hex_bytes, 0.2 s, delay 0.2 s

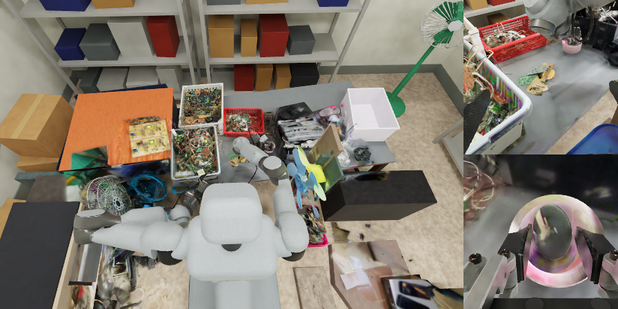R 246 1364 869, 65 67 36, 50 -2 -87, 41. L -97 1176 543, 49 35 80, 85 0 -52, 99. Camera 1408, -1 86 51, 100 1 0

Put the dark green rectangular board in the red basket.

85D7C27038057F6672972800800800800800800007
